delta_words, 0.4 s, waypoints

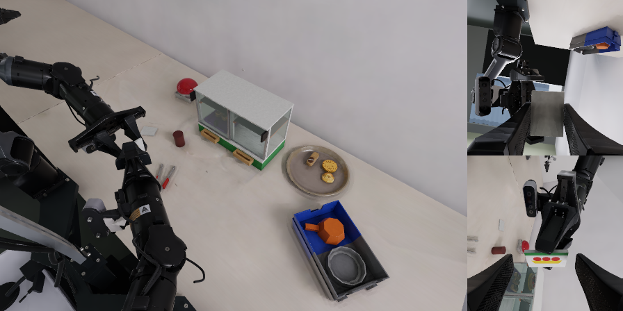R -197 405 304, -42 14 90, 5 -98 17, 74. L -209 408 339, 71 33 -62, 62 13 78, 39. Camera 698, 0 78 63, 100 0 0

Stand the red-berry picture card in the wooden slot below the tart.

R left 5 down 1 away 14 cw 1 open 1 L left 1 down 3 near 1 tipnear 1 tipleft 1 close 6
